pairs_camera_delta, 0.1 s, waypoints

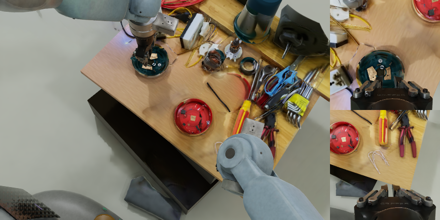R 171 152 975, 10 22 97, 94 30 -16, 11. L -54 -148 1184, 0 36 93, -33 88 -34, 25. Camera 1098, 0 -36 -93

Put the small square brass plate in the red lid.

R: position x=+0 y=+0 z=+0 rotation rx=+0.1 ry=+0.0 rz=-0.1 grip=-1 | L: position x=-1 y=+9 z=+24 rotation rx=-0.1 ry=+0.0 rz=+0.0 grip=-1
